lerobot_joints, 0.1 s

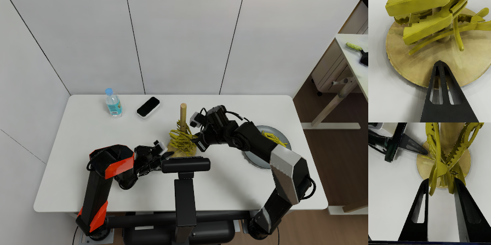R joints 44 94 -85 37 8 -10, 269 -60 187, 34 58 -74, 83 -56 -5, 23. L joints -43 118 -18 -83 -12 8, 285 36 15, 54 -76 -37, -82 -57 -2, 0. Camera -151 5 953, 54 -2 -84, -1 -100 2
{"right_j1.pos": 44.5, "right_j2.pos": 94.1, "right_j3.pos": -85.3, "right_j4.pos": 36.8, "right_j5.pos": 8.3, "right_j6.pos": -10.1, "right_grip.pos": 24, "left_j1.pos": -43.4, "left_j2.pos": 118.2, "left_j3.pos": -17.8, "left_j4.pos": -82.6, "left_j5.pos": -11.9, "left_j6.pos": 7.9, "left_grip.pos": 0}

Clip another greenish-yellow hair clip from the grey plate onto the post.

{"right_j1.pos": 45.1, "right_j2.pos": 96.4, "right_j3.pos": -88.0, "right_j4.pos": 37.5, "right_j5.pos": 7.7, "right_j6.pos": -9.8, "right_grip.pos": 0, "left_j1.pos": -43.1, "left_j2.pos": 119.2, "left_j3.pos": -17.1, "left_j4.pos": -79.7, "left_j5.pos": -12.0, "left_j6.pos": 7.8, "left_grip.pos": 0}
